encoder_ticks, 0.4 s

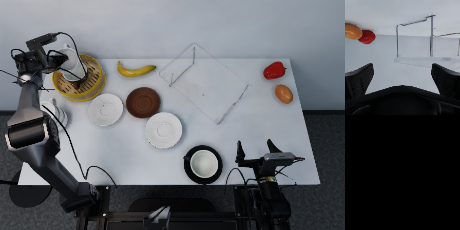R joints 1 1 3 2 19 -5, 180 -291 144, 95 2 -31, -4 100 -4, 100. L joints 19 113 -96 -1 43 -6, 493 468 172, 52 22 -83, -43 90 -3, 7. Camera -6 -1 881, 37 0 -93, 0 -100 0
2064,2058,2078,2072,2262,1996,100,2266,3329,957,2040,2539,1976,7

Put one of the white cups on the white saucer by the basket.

2064,2058,2078,2072,2262,1996,100,2241,3291,1012,2068,2540,1952,0
